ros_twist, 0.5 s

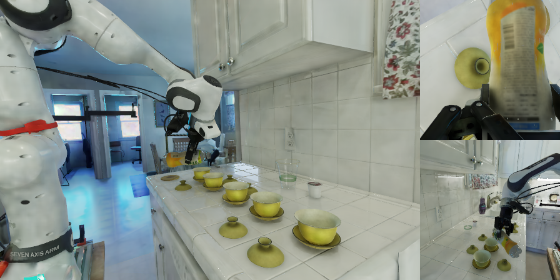R 465 163 139, -3 61 -79, 57 66 49, 63. Camera 149 -623 280, 47 88 -9, 88 -47 -5

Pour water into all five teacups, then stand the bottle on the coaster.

twist: {linear: {x: 0.000, y: 0.000, z: -0.013}, angular: {x: 0.23, y: 0.25, z: 0.01}}
gripper: {position: 0.023}
